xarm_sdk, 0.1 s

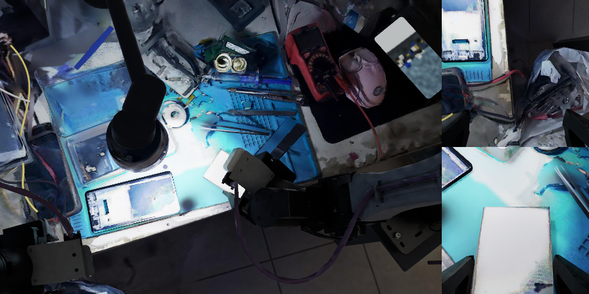R 240 -57 29, 68 27 -68, 40 -92 3, 61. L 283 261 135, -8 -23 -97, -92 38 -1, 71. Camera 141 52 875, 19 -14 -97, -58 -82 0
right.set_servo_cartesian([240.1, -57.0, 29.1, 177.6, -46.9, 25.3])
right.set_gripper_position(579)
left.set_servo_cartesian([282.9, 260.8, 134.7, -179.4, -14.0, -112.8])
left.set_gripper_position(673)

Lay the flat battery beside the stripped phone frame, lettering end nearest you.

right.set_servo_cartesian([248.2, -46.6, 47.9, 180.0, -49.7, 23.0])
right.set_gripper_position(514)
left.set_servo_cartesian([283.0, 260.8, 134.7, -179.3, -13.9, -112.8])
left.set_gripper_position(667)
